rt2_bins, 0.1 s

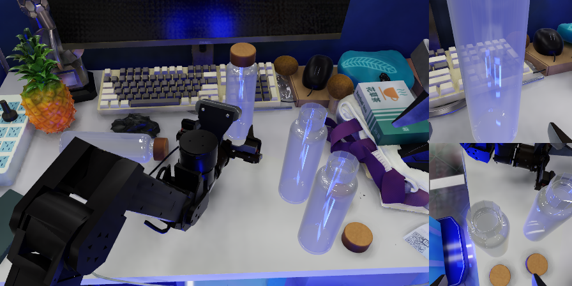R 298 -237 264, 15 69 -71, 97 -24 -3, 63. L 537 -36 81, 89 -45 -12, -45 -89 -1, 87. Camera -25 56 625, 69 -8 -72, -11 -99 0

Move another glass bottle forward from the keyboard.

0 128 128 128 128 128 128 70 137 124 127 128 128 128 0
